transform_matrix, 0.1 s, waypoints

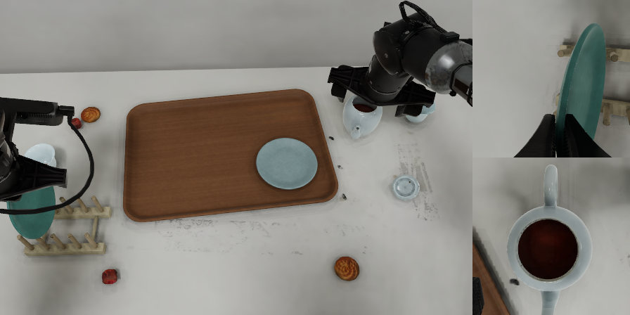R 499 -238 111, 36 -10 -93, -34 -94 -3, 92. L 301 318 165, 19 27 -94, 8 -96 -26, 4. Camera 11 -3 672, 56 1 -83, -1 -100 -2
right matrix: 0.867 -0.342 0.362 0.499 -0.327 -0.939 -0.104 -0.238 0.375 -0.028 -0.926 0.111; gripper: 0.092
left matrix: 0.978 0.081 0.191 0.301 0.027 -0.963 0.268 0.318 0.205 -0.257 -0.944 0.165; gripper: 0.004

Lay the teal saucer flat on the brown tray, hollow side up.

right matrix: 0.921 -0.062 0.386 0.498 -0.101 -0.992 0.080 -0.246 0.378 -0.113 -0.919 0.123; gripper: 0.093
left matrix: 0.978 0.085 0.189 0.299 0.036 -0.967 0.252 0.315 0.204 -0.240 -0.949 0.171; gripper: 0.000
